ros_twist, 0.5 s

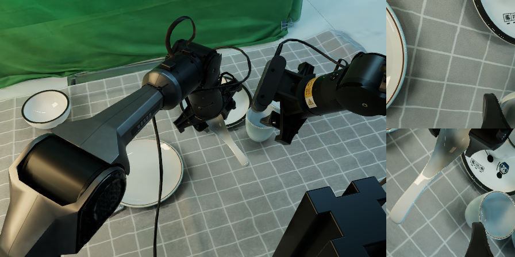R 289 -143 189, 58 19 -79, 73 -56 40, 46. L 345 -49 125, 24 -25 -94, 27 -91 31, 39. Camera -92 109 661, 61 -16 -77, -26 -97 0

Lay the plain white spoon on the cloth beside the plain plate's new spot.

right_twist: {linear: {x: 0.005, y: 0.018, z: 0.000}, angular: {x: -0.11, y: -0.01, z: 0.13}}
right_gripper: {position: 0.045}
left_twist: {linear: {x: 0.009, y: 0.009, z: 0.018}, angular: {x: -0.33, y: 0.24, z: 1.01}}
left_gripper: {position: 0.000}
